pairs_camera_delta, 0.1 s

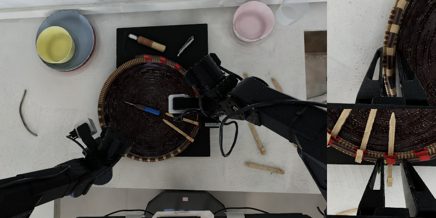R 97 -6 606, -18 5 98, 0 -100 5, 21. L -174 79 675, -16 -36 92, 86 -51 -5, 14. Camera 706, -10 -5 -99

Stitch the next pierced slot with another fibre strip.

R: position x=-5 y=+1 z=+9 rotation rx=-0.2 ry=+0.2 rz=-0.1 grip=+1 | L: position x=+0 y=+0 z=+0 grip=-14
